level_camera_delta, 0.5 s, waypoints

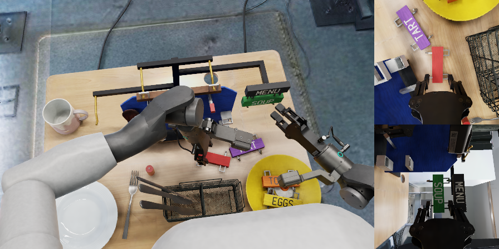R 231 723 312, -66 1 75, -1 -100 0, 41. L 57 851 242, 25 96 -8, -25 -1 -97, 45. Camera 912, 0 93 36, 100 0 0

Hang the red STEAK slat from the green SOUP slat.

R500500500500500500501 L505545500501500501501
